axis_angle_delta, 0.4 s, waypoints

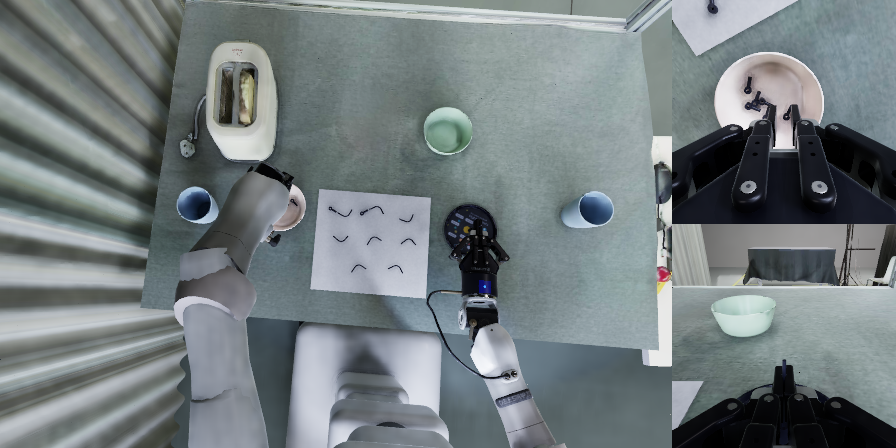R 467 -178 60, 99 -2 -17, -2 -100 0, 4. L 472 273 81, -3 2 -100, -89 45 3, 16. Camera 298 130 1049, 15 1 -99, 6 -100 0

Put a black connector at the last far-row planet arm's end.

right rotation: -0.50 -0.84 -0.22 0.1; gripper: 0.0
left position: -0.1 0.9 -0.7; rotation: 0.08 0.10 -0.99 11.3; gripper: 1.5
